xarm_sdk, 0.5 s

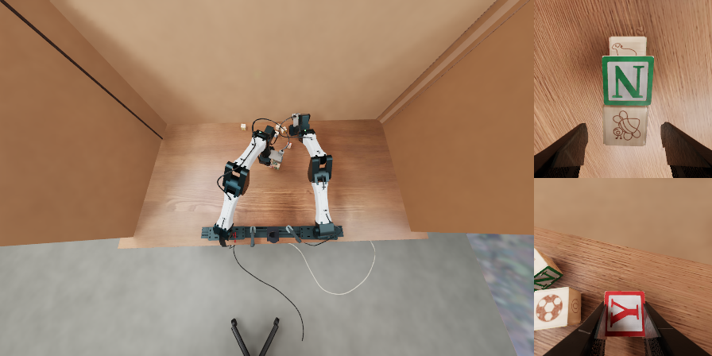R 687 -152 33, 70 21 -68, 27 -96 -1, 29. L 423 15 59, -5 -20 -98, -96 28 -1, 61. Camera 27 36 906, 32 -1 -95, -1 -100 1
right.set_servo_cartesian([686.6, -152.5, 33.5, -179.0, -47.2, 15.1])
right.set_gripper_position(261)
left.set_servo_cartesian([422.7, 15.4, 59.1, -179.4, -11.8, -106.6])
left.set_gripper_position(557)

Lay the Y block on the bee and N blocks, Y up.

right.set_servo_cartesian([659.7, -134.1, 116.2, -180.4, -53.7, 22.8])
right.set_gripper_position(149)
left.set_servo_cartesian([427.1, 93.1, 98.9, -177.9, -12.1, -100.5])
left.set_gripper_position(565)
